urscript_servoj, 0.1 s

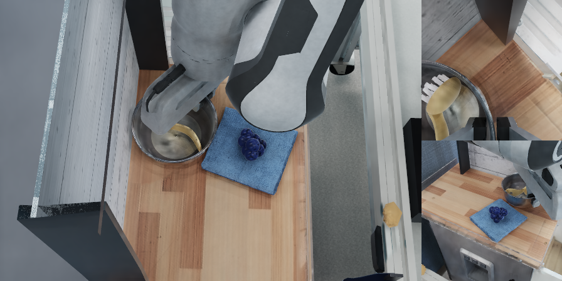R joints -32 23 16 -150 -7 174 74, 417 -85 40, 7 8 -99, -64 -76 -10, 9. Camera 387 279 798, 2 -37 -93, -100 -5 0
servoj([-0.5600, 0.3972, 0.2809, -2.6245, -0.1161, 3.0452, 1.2965])
rq_move(226)

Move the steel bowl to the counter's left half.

servoj([-0.5584, 0.3982, 0.2804, -2.6216, -0.1162, 3.0436, 1.2976])
rq_move(255)
